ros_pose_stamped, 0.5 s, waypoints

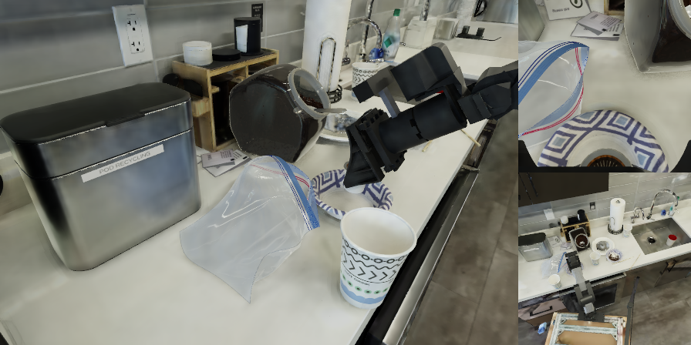R 360 181 66, 68 34 -65, 45 -89 0, 47. Camera 1 567 384, 75 -39 -53, -46 -89 1
pose: {position: {x: 0.3601, y: 0.1812, z: 0.0658}, orientation: {x: -0.883, y: -0.207, z: -0.409, w: 0.099}}
gripper: {position: 0.0468}

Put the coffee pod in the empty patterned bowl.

pose: {position: {x: 0.3611, y: 0.1865, z: 0.0355}, orientation: {x: -0.884, y: -0.211, z: -0.406, w: 0.097}}
gripper: {position: 0.0418}
